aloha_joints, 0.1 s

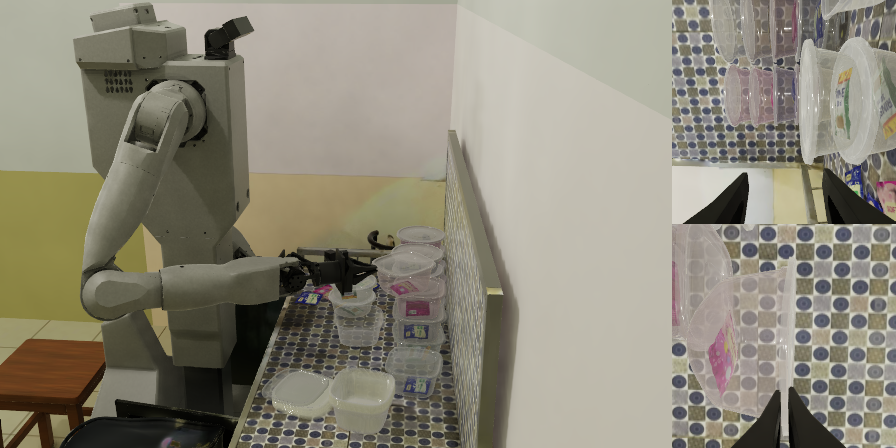R joints 18 -35 16 116 64 -5 -2, 514 -173 300, 93 38 -2, 2 1 100, 5. L joints -41 27 -23 -105 -70 23 -36, 292 185 127, 100 -8 0, 0 0 -100, 46. Camera 599 -1747 996, -11 93 -34, 99 11 0
[-0.711, 0.479, -0.398, -1.830, -1.218, 0.404, -0.631, 0.51, 0.310, -0.608, 0.271, 2.021, 1.114, -0.090, -0.034, 0.05]

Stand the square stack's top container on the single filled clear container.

[-0.711, 0.479, -0.398, -1.830, -1.218, 0.404, -0.631, 0.51, 0.329, -0.541, 0.265, 2.046, 1.164, -0.241, 0.004, 0.00]
